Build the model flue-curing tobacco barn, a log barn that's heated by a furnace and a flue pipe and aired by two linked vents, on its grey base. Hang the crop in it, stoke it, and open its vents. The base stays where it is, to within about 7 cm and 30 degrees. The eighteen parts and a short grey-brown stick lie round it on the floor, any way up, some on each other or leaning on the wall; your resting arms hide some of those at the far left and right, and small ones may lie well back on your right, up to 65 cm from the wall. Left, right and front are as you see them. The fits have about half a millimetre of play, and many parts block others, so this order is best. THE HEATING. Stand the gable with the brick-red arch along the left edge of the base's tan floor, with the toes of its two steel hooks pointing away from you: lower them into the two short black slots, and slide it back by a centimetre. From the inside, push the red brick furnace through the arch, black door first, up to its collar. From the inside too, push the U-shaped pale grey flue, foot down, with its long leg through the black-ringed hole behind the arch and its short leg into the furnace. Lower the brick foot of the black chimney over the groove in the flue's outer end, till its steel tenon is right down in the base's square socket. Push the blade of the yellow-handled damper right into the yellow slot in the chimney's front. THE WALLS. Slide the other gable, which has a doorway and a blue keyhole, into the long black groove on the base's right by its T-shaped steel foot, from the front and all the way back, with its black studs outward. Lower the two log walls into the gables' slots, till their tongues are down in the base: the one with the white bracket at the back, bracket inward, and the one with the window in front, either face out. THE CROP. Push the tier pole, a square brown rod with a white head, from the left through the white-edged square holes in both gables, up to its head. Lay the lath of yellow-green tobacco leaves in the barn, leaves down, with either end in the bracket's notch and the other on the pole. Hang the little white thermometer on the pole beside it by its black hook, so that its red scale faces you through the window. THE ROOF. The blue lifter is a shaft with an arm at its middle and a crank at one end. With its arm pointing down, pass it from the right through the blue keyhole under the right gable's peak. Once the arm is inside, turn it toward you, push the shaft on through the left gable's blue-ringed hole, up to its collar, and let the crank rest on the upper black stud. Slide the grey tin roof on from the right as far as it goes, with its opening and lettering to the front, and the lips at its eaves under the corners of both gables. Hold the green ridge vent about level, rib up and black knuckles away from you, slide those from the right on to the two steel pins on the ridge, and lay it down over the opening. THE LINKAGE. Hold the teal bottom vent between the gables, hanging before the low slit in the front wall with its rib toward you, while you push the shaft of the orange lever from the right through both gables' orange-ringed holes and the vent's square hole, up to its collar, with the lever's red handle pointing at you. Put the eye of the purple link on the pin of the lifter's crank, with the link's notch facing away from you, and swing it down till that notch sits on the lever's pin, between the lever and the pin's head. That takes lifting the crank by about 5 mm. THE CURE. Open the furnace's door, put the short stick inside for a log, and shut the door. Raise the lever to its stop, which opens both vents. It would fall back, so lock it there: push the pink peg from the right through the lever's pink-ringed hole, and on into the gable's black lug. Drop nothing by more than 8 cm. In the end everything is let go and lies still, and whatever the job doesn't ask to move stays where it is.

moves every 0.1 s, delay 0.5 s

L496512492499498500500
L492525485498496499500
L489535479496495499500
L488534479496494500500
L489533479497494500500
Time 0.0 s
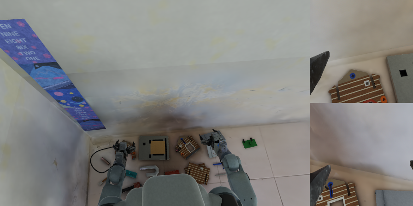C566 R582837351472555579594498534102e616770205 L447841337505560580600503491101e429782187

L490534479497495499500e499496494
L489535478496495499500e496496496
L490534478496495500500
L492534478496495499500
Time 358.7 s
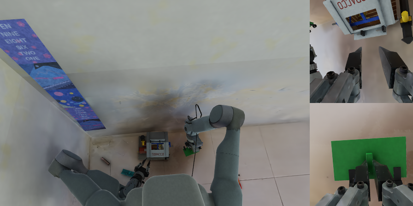C566 R559862322509596474405500468008e577703326 L486829301533560573409500541022e390741280

R464486497501506500493e501500500
R473490496500504501493
R475491496500504501493
R471489497500506500493
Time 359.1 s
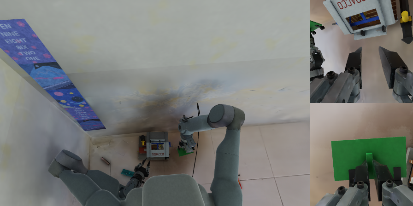C566 R548857321507596473403500476008e577701326 L486829301533560573409500541022e389741280

R464486496500506501493e501505500
R475490498500504501493e509509500
R473492498500504501493
R468492500500505500493
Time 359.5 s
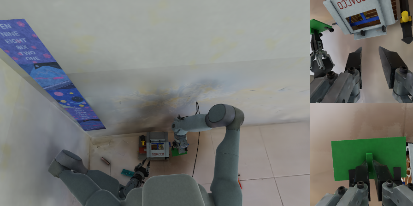C566 R537853319505596473401500484008e576701326 L486829301533560573409500541022e389741280

R464491502500505501493e494511502
R475494503500504501493e504515501
R480501507500503501493
R483505512
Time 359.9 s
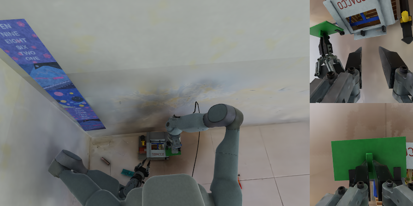C566 R525848318503596472400500491008e575703326 L486829301533560573409500541022e389741280

R486505513e498518501
R489504510e504519500
R490504507
R491503506
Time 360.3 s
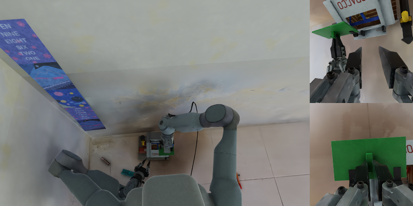C566 R514846319501596472400500497008e573707327 L486829301533560573409500541022e389741280

R493502507
R494502506500501500493e505515499
R494502506e508518498
R493503504
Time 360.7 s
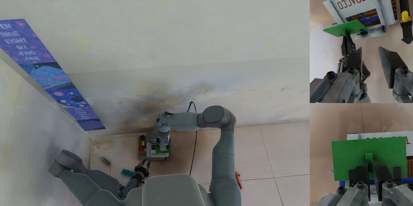C566 R510848323501596472400500497008e572712327 L486829301533560573409500541022e389741280

R495501504
R498500503
R499500501e503505499
Re504505499
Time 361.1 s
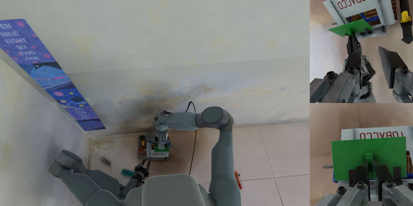C566 R508849325501596473400500497008e571715327 L486829301533560573409500541022e389741280

hold
hold
hold
R501501501
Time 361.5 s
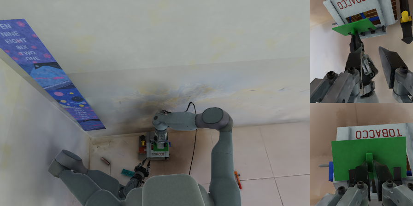C566 R506849326501596473400500497008e572718327 L486829301533560573409500541022e389741280

hold
R498501500
R495500500e504511498
R493500499e504513498
R492500499
R493500500
R493500500
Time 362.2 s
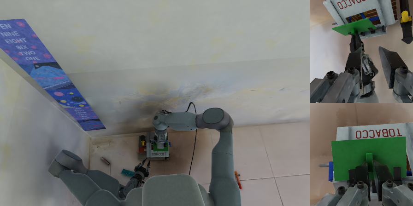C566 R506849326501596473400500498008e573720327 L486829301533560573409500541022e389741280

R494500500e501508499
R495500500e503508499
R497500500
hold
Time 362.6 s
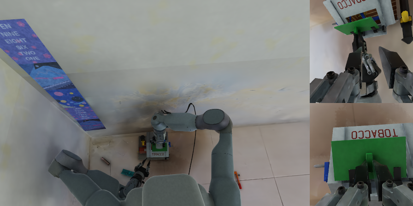C566 R504849326501596472400500498008e573723326 L486829301533560573409500541022e389741280

hold
hold
R499499501499501500493
R496499501
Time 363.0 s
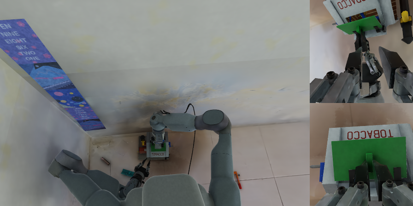C566 R502849326500596472400500498008e573724326 L486829301533560573409500541022e389741280

R495500501
R494500500e499510498
R496500500e501510498
R497500500
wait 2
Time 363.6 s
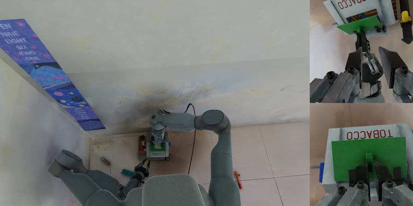C566 R501849326500596472400500498008e572725326 L486829301533560573409500541022e389741280

hold
R500502501506500500493
R500504501513500501493
R500505500517500501493
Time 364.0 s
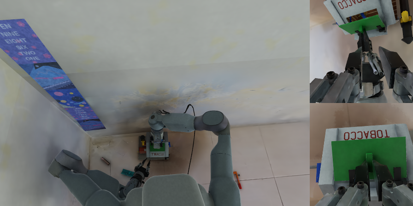C566 R501849326500596472400500498008e573727326 L486829301533560573409500541022e389741280

R500504500518500501493
R500504500518499501493e507505498
R500504500518499501493e505510498
R500503500515500501493
R500503500513499500493
R500502500510499500493
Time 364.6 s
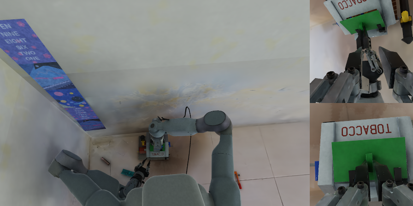C566 R500851326500600493400500499008e575727326 L486829301533560573409500541022e389741280

R500501500507499500493e500509498
R500500500504500500493e503508498
hold
hold
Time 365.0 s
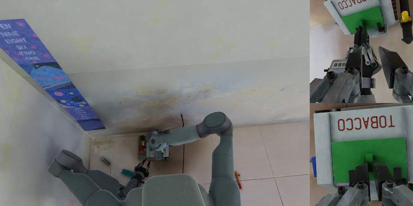C566 R501853327499599517400499499008e576729325 L486829301533560573409500541022e389741280

hold
R500500500500500500515
R500500500500500500515
R500500500500500500512
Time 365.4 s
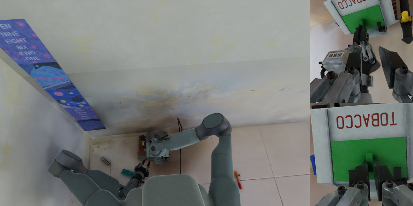C566 R501853327499597523400499499008e575731325 L486829301533560573409500541022e389741280

hold
hold
hold
hold
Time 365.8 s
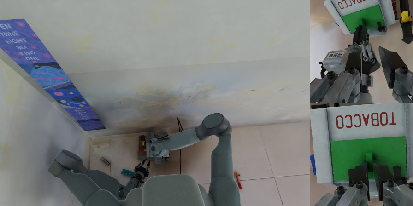C566 R500853327499597523400499499018e575731325 L486829301533560573409500541022e389741280

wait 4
R501488497
R501476494
R509475491500500500509
R519482487499499500509
R529496485498499500506e530497494
R532505486e531502492
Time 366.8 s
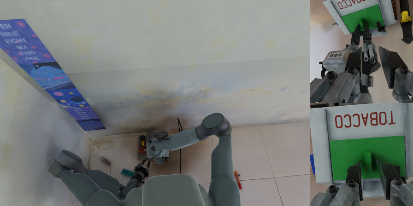C566 R501852327499597523400500499021e576730325 L486829301533560573409500541022e389741280

R535510484498499499500
R522507488
R522507489498499500500
R527508488
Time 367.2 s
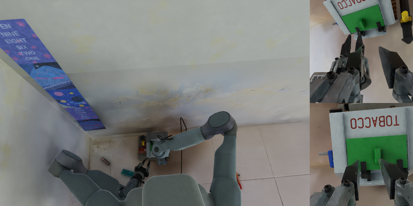C566 R508845323499597523400499498029e583726324 L486829301533560573409500541022e389741280

R536510486498499499500
R522506489
R522506491
R527507490499499500500
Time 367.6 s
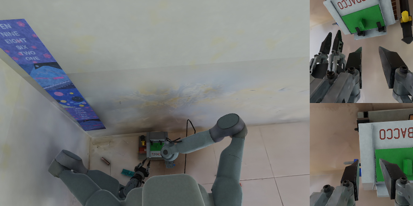C566 R518848319499598521400499497029e593726321 L486829301533560573409500541022e389741280

R536510486
R522506490498499500500
R522506489
R527507490499499500500
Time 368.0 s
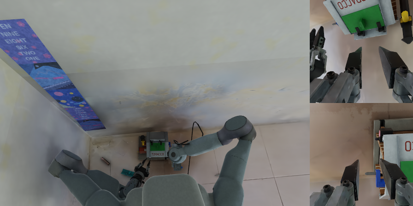C566 R529851315499598519400500496029e601725317 L486829301533560573409500541022e389741280

R535510486
R523506490498499499500
R523506490
R527507490499499500500
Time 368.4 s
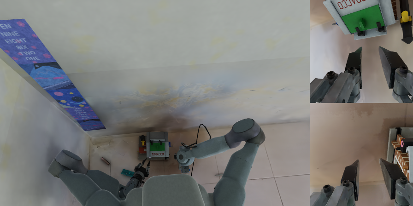C566 R540854311499598518400500496029e609723313 L486829301533560573409500541022e389741280

R535510485
R523506490498500500500
R523506490
R528507492499499500500
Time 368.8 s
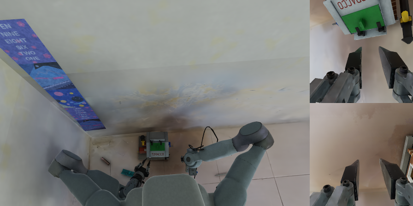C566 R551857307500599516400501494029e616722308 L486829301533560573409500541022e389741280

R536510487
R524506492499500499500
R524507491498500499500
R527508492
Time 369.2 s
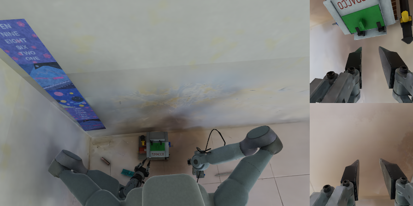C566 R562860303499599514400500494029e623720302 L486829301533560573409500541022e389741280

R537510488498500499500
R525506491
R524506493
R528508492499499500500
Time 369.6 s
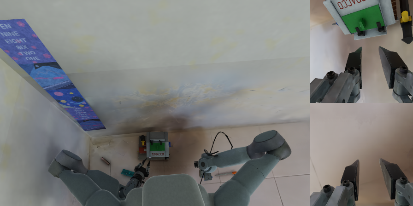C566 R573863299500599512400501493029e628718296 L486829301533560573409500541022e389741280

R537510487
R525506493499500499500
R524506492498499499500
R528508492
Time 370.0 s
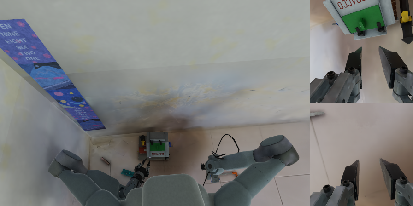C566 R583866295500599511400501492029e633716290 L486829301533560573409500541022e389741280

R537510488499500499500
R525507491
R524506493499500499500
R528508491499499499500
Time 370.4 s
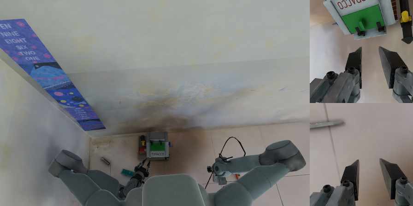C566 R594870291500600508400501491029e637714284 L486829301533560573409500541022e389741280

R537510488498499498500
R525507491
R526506492e505500489
R529508490499500500500e506500488
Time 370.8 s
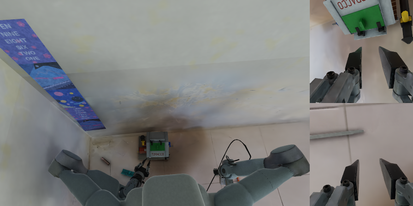C566 R605873287501600507400501490029e639714280 L486829301533560573409500541022e389741280

R537510486498500499500
R525506491
R525506491498499499500
R529508489
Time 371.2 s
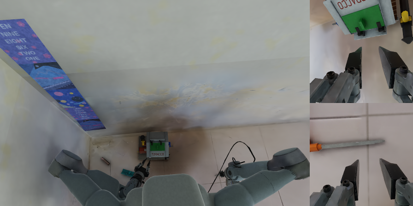C566 R616876284502600506401502489029e641713277 L486829301533560573409500541022e389741280

R536510488
R527507489498500499500
R521505491
R518505494
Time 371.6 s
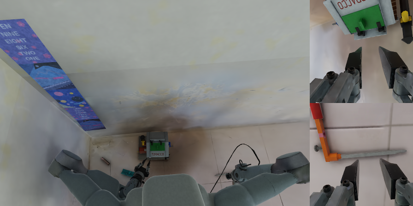C566 R627879280502600503401502488029e642714273 L486829301533560573409500541022e389741280

R518505494
R514504495499499499500
R511503498
R508503499
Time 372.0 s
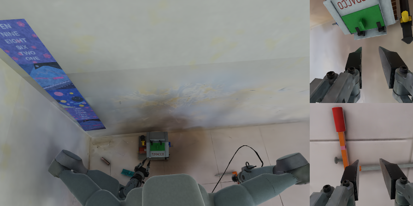C566 R638882276502600501401503488029e642715273 L486829301533560573409500541022e389741280

R507502499
R506502499
R506502499
R506502498
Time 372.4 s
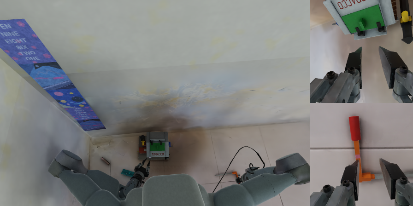C566 R644883273503600500401503488029e642717273 L486829301533560573409500541022e389741280

R504502500
hold
R499500502
R498500501
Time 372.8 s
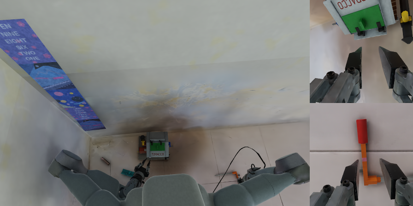C566 R647884272504600500401504487029e642717273 L486829301533560573409500541022e389741280

hold
hold
hold
R499508500499499500500
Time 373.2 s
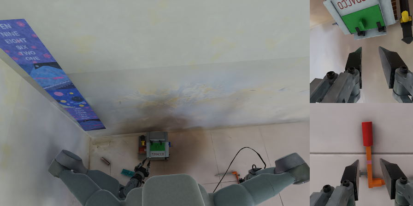C566 R648884272504600500401504487029e642719274 L486829301533560573409500541022e389741280

R499515500
R501514501
R503511498
R503510499
R502509500
R502506500
R502505500
R502506500
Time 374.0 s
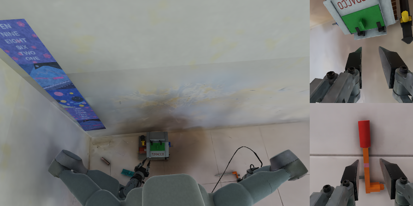C566 R647890272503600500401503487029e640723278 L486829301533560573409500541022e389741280

R502507500
R502508500
R502505500500500500471
R502502500500500500471
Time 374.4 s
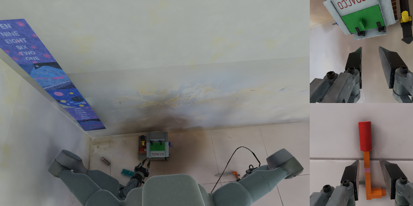C566 R647892272503600499401503486029e638726279 L486829301533560573409500541022e389741280

R502500500500500500481
R501500500500500500493
R501500500500500500493
R501500500500500500493
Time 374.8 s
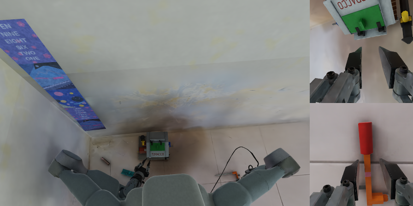C566 R647895272503600499401503486019e637729280 L486829301533560573409500541022e389741280

hold
hold
hold
hold
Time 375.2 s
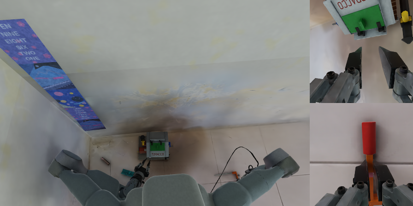C566 R648895272503600499401503486008e637729280 L486829301533560573409500541022e391740282

L504501504503504501500e504498506
L516505513512516502500e515495522
L526509518521530505500e528488539
L523515516525538508500e536482546
L514517511522537509500e535479541
L502515507515525509500e525483527
L497508505507510505500e511492511
L499503501501503501500
hold
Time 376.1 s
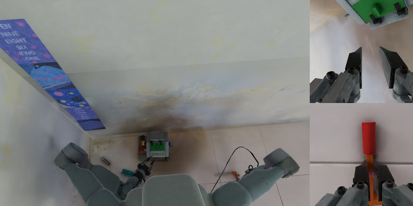C566 R648895272503600499401503486008e637729280 L497831306559542569431483570022e398737291

hold
hold
L501501500500499500500e501502500
L505503501499497499500e500507498
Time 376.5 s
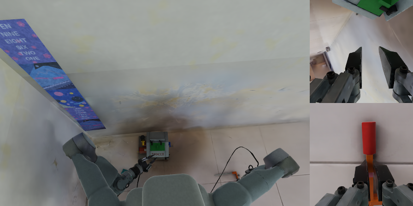C566 R648895272503600499401503486008e637729280 L498835308570539560449469580022e406733300

L511507502497495498500e500514496
L516509503495493497500e501520493
L520512504493490496500e501525490
L523515504491488496500e501531487
L525517502489486495500e501535483
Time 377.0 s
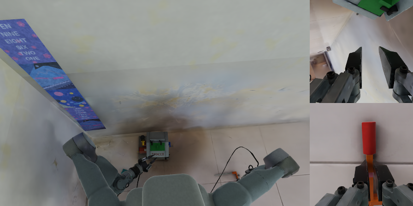C566 R648895272503600499401503486008e637729280 L498835308569539561448469580022e406734299

L525518502487484494500e502538479
L524521499484483493500e502540475
L522523498482481493500e502540470
L518525495480480493500e503540466
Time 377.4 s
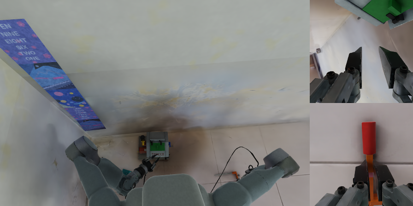C566 R648895272503600499401503486008e637729280 L505841310562543565436479574022e406744295

L516526491478479492500e503539462
L513527488476479492500e503537459
L510527484475479492500e503534456
L506526482476479491500e504530454
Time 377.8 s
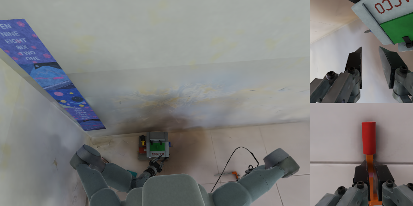C566 R648895272503600499401503486008e637729280 L514850309549554568419500558022e407759286

L504526479476479491500e504526453
L501525477475479491500e504522453
L500521477477480491500e504518454
L498518478479482491500e503514456
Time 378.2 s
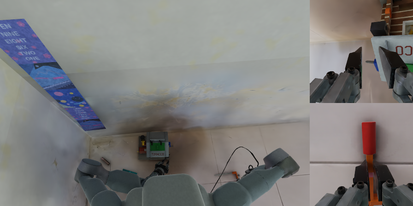C566 R648895272503600499401503486008e637729280 L519862304536572559407525527022e408773270

L497516478480483491500e503510459
L495513482483484493500e503507463
L494511485486486494500e503505468
L496508487489489494500e502503474
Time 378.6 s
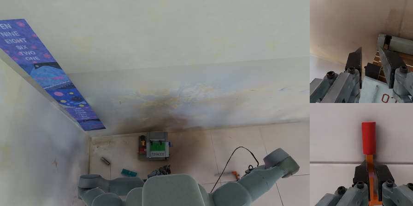C566 R648895272503600499401503486008e637729280 L520872294532586540409540488022e409782253

L496506491492492496500e501502481
L496504494495495498500e501501489
L498502498e501500495
hold
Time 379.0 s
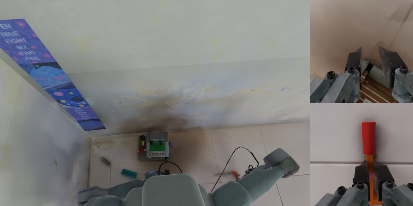C566 R648895272503600499401503486008e637729280 L520877286535590525420543459022e410786239

hold
hold
hold
hold
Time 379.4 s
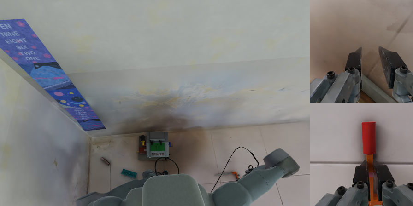C566 R648895272503600499401503486008e637729280 L519878283537591521425542450022e411786233

L502499499499499499500e501501498
L507498499496495496500e504502492
L514495499493489491500e507504484
L517492502491483487500e510505475
L516490505488478484500e513504468
L512489510486473482500e516503461
L502490516485468481500e519501455
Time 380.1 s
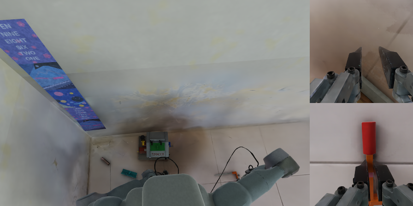C566 R648895272503600499401503486008e637729280 L520878283539590519427543446022e412787230

L489493521484464481500e520497451
L472498524484460482500e521493449
L453504524485457484500e522489447
L434512517485456486500e523484446
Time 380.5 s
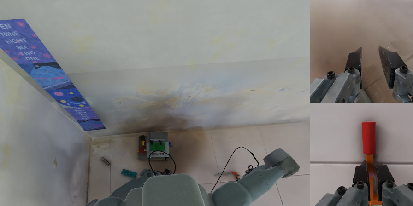C566 R648895272503600499401503486008e637729280 L528873285554582518459545421022e417788218

L417519508485456489500e522480449
L404524497486457493500e521477452
L398525485488459496500e520475456
L399523473489462498500e519475461
